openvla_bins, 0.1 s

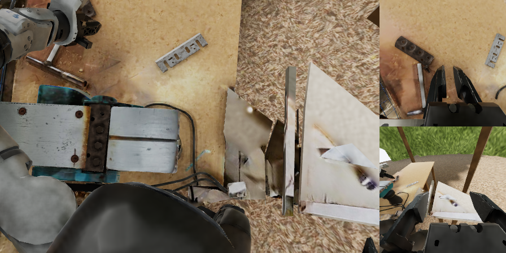R 281 161 511, 4 -91 42, 100 6 3, 80. L -185 -197 743, 35 -29 89, 85 50 -17, 16. Camera 761, 0 -16 -99

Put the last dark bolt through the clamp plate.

128 128 128 128 128 128 255 120 129 133 121 118 107 51
